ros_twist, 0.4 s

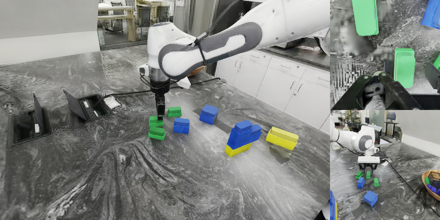R 709 73 53, -1 0 -100, -63 78 0, 56. Camera 375 574 499, 43 -70 -57, -84 -55 4

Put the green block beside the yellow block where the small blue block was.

twist: {linear: {x: 0.000, y: 0.001, z: -0.002}, angular: {x: 0.00, y: 0.00, z: 0.00}}
gripper: {position: 0.056}
